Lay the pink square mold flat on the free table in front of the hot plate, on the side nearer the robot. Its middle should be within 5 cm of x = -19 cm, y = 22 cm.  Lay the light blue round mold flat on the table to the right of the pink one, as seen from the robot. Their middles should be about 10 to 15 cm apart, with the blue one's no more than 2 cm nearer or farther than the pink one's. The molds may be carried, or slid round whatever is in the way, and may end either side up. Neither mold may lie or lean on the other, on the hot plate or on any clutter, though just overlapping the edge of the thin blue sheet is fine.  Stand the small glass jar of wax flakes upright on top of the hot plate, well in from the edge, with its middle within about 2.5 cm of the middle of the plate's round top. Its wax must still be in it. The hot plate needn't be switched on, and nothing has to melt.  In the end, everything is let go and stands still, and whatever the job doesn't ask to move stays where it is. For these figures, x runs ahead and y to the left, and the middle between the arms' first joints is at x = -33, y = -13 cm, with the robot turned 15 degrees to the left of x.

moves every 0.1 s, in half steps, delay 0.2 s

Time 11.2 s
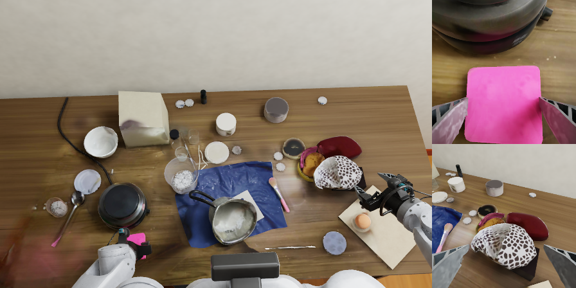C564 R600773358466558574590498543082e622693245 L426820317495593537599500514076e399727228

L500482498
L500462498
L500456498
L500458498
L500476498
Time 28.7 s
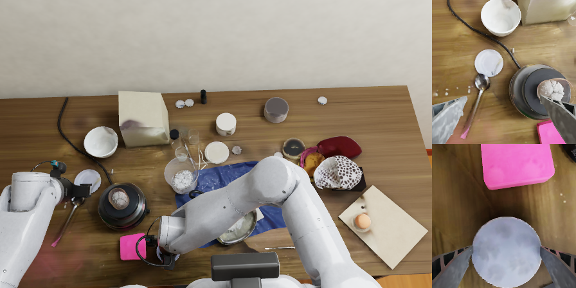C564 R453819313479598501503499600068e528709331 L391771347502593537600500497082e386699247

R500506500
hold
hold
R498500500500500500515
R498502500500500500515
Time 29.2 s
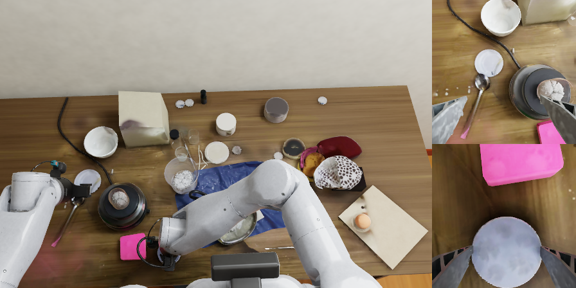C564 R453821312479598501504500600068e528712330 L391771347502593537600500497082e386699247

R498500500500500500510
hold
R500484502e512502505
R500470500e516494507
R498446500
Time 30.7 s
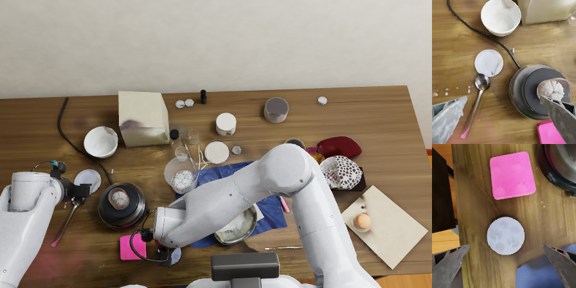C564 R453799313479598501504500600081e532698333 L391771347502593537600500497082e386699247

hold
hold
hold
hold
hold
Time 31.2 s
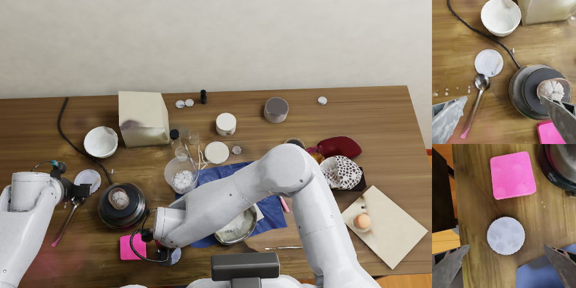C564 R453799312479598501504500600081e532698333 L391771347502593537600500497082e386699247

hold
hold
hold
hold
hold
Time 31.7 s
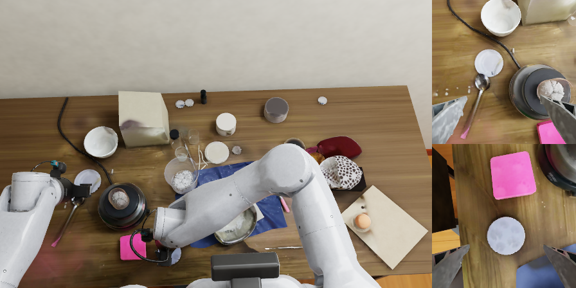C564 R453799312479598501504500600081e532698333 L391771347502593537600500497082e386699247

done
